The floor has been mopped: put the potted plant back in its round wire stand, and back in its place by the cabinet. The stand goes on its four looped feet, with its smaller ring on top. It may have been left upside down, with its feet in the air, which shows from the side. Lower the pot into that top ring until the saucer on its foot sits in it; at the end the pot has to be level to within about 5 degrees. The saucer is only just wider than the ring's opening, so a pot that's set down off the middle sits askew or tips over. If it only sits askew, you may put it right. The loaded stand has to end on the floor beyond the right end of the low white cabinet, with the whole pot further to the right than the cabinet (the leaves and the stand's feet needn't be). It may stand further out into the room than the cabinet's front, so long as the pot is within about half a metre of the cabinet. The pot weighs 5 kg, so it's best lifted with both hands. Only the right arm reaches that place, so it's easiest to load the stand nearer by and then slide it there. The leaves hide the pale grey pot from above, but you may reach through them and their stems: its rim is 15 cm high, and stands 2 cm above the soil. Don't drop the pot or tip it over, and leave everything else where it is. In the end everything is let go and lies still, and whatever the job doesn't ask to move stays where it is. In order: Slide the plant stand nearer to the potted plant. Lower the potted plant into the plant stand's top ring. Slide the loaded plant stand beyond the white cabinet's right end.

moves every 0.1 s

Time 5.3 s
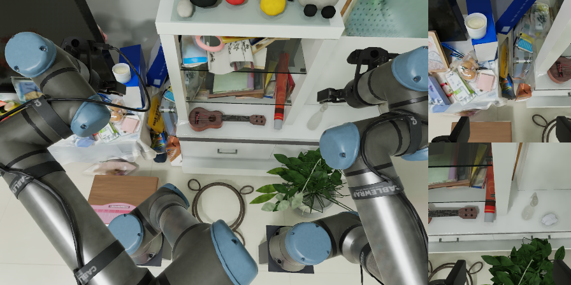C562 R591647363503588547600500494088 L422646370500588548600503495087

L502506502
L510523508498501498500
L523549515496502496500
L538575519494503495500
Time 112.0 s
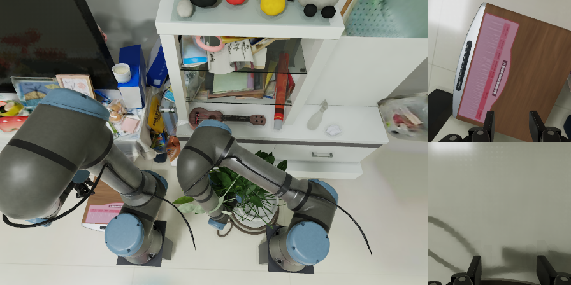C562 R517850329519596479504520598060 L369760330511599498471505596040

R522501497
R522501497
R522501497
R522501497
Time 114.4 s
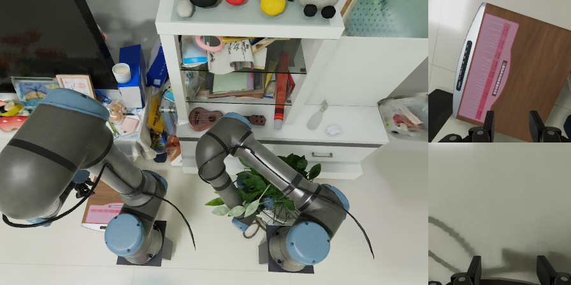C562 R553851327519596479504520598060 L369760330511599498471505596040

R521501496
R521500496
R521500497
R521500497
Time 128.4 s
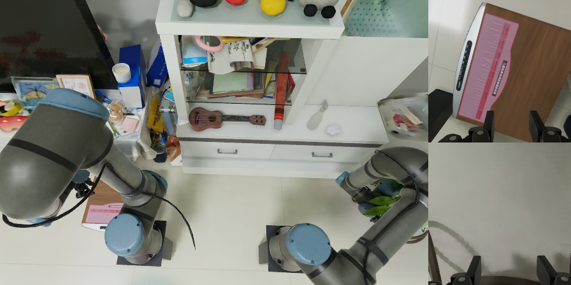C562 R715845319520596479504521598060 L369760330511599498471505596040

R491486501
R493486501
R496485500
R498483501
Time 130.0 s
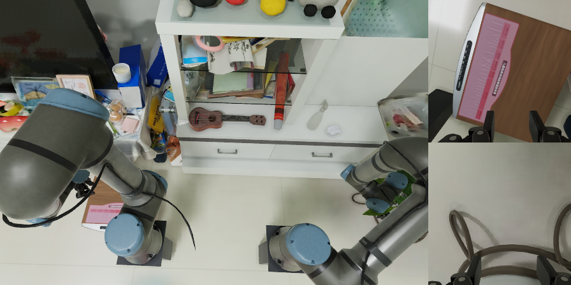C562 R711822319520596479504521598060 L369760330511599498471505596040

R499483500
R499483500
R499483500
R499483500
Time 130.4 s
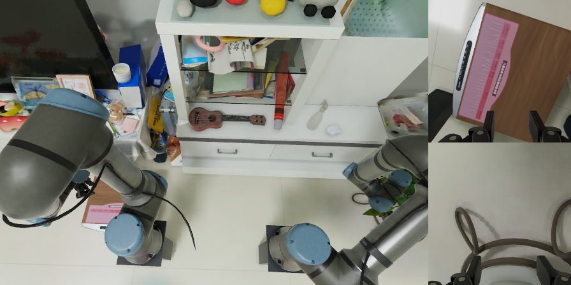C562 R710816319520596479504521598060 L369760330511599498471505596040

R499484500
R499484500
R499484500
R499483500
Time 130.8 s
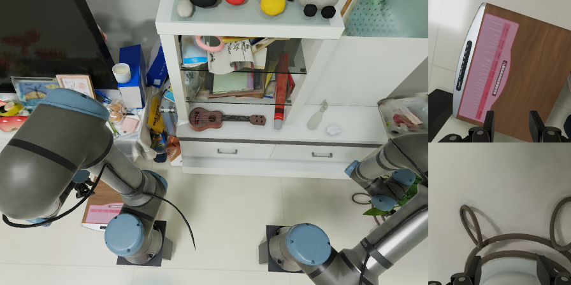C562 R710810319520596479504521598060 L369760330511599498471505596040

R499483500
R499483500
R499483500
R499483500
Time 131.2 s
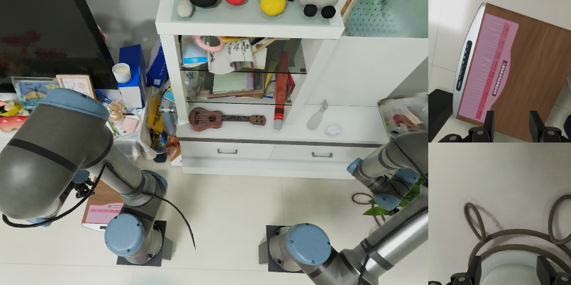C562 R709804319520596479504521598060 L369760330511599498471505596040

R499483500
R499490500
R499496500
hold
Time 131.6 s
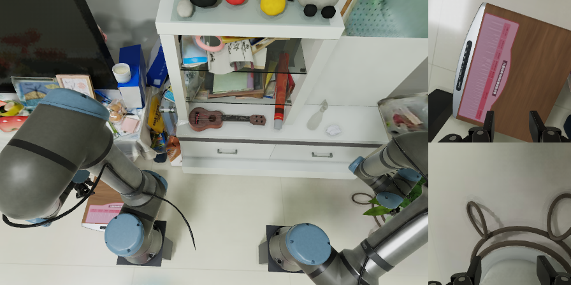C562 R709801319520596479504521598060 L369760330511599498471505596040

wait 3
R491492506
R467471522
R435444537
R410428541
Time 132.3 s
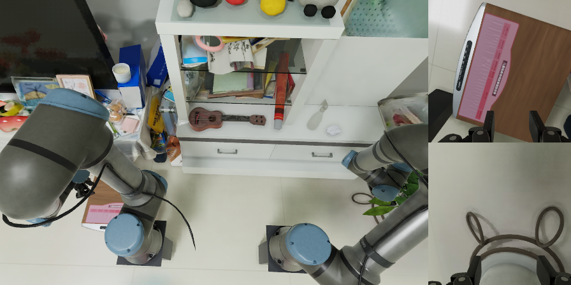C562 R694789327520596478504521598060 L369760330511599498471505596040

R401430529
R410443515
R438463504
R471483500
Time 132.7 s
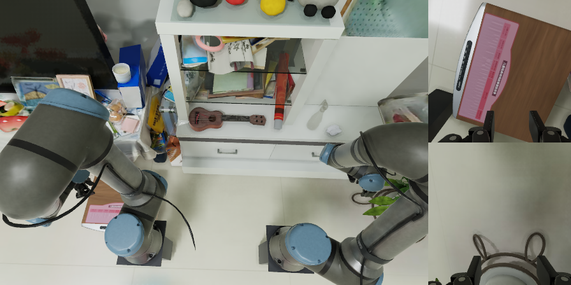C562 R666770332520596479504521598060 L369760330511599498471505596040

R493496499
hold
hold
hold
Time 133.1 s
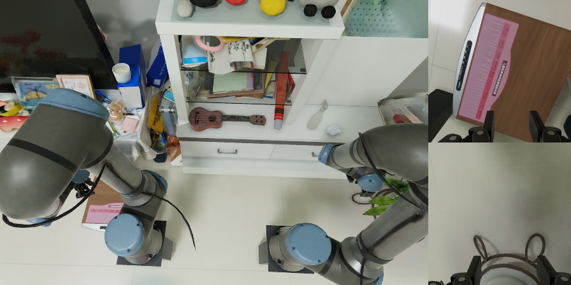C562 R665770332520596479504521598060 L369760330511599498471505596040

hold
hold
hold
hold
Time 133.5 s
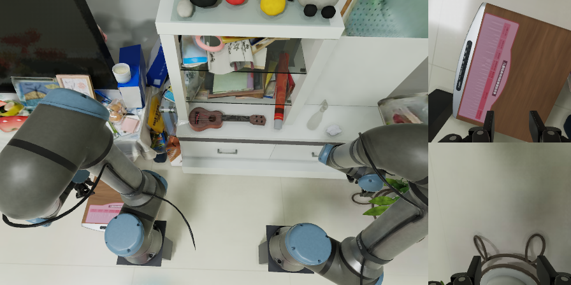C562 R665770332520596479504521598060 L369760330511599498471505596040

hold
hold
hold
hold
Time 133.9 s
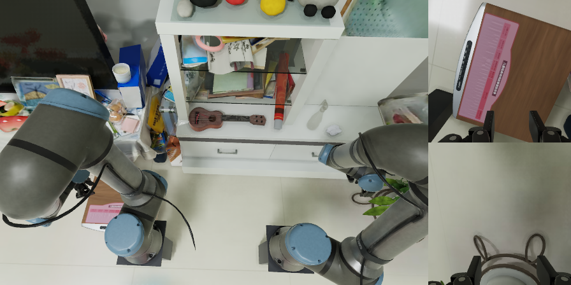C562 R665770332520596479504521598060 L369760330511599498471505596040

done
